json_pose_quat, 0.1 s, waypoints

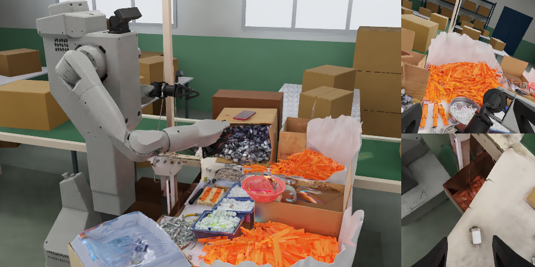R 454 159 96, -48 35 -81, 59 81 0, 44. L 359 223 389, 100 -1 0, -1 -94 34, 89. Camera 1044 -1597 886, -32 88 -34, 94 34 0
{"right": {"position": [0.454, 0.159, 0.096], "rotation": [0.294, -0.293, -0.905, -0.096], "gripper": 0.044}, "left": {"position": [0.359, 0.223, 0.389], "rotation": [0.127, 0.697, 0.117, 0.696], "gripper": 0.089}}

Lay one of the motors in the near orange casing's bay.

{"right": {"position": [0.455, 0.171, 0.075], "rotation": [0.292, -0.260, -0.917, -0.081]}, "left": {"rotation": [0.126, 0.702, 0.115, 0.692]}}
